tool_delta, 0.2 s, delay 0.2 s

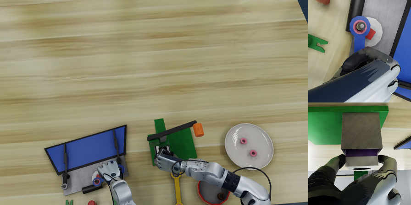R 18 939 230, -15 66 73, -98 -2 -18, 45, tips 15 66 138, 16 125 135, -1 78 86, -15 79 84, -29 84 78. L -178 986 172, -11 99 2, -50 -7 86, 29, tips -6 78 133, -8 120 132, 4 82 83, 18 84 81, 32 88 73. Camera 1030, -2 90 43, 100 2 0

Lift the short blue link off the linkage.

R502499501501500499517t502494501i502506499 L500500499500500499471t502506497i502493498
